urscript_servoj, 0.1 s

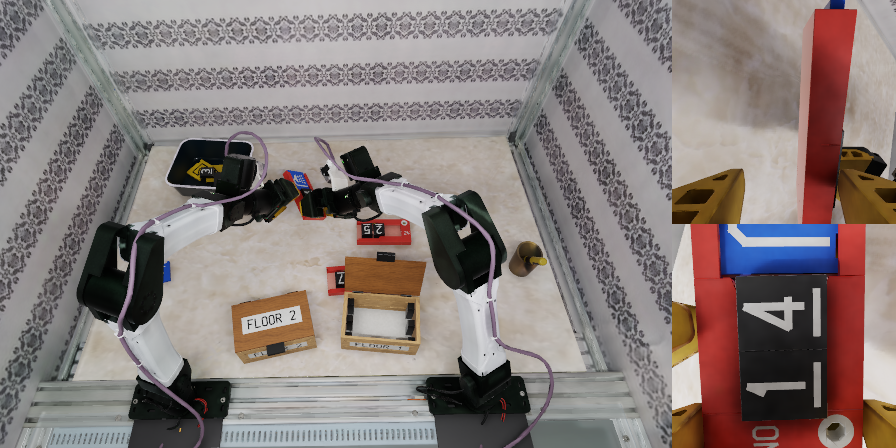R joints 29 120 85 -16 -35 22, 412 28 93, 19 75 -63, 41 -65 -64, 70. L joints -20 102 66 -7 21 -52, 429 92 116, 52 -55 -65, 18 -68 72, 44. Camera -167 -41 893, 56 2 -83, -1 -100 -3
servoj([0.5018, 2.0932, 1.4898, -0.2779, -0.6134, 0.3875]) # right
rq_move(63) # right
servoj([-0.3470, 1.7867, 1.1507, -0.1232, 0.3715, -0.9058]) # left
rq_move(134) # left

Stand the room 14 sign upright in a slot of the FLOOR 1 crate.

servoj([0.5092, 2.0930, 1.4886, -0.2774, -0.6461, 0.3749]) # right
rq_move(93) # right
servoj([-0.3526, 1.7947, 1.1731, -0.1185, 0.3651, -0.9189]) # left
rq_move(133) # left
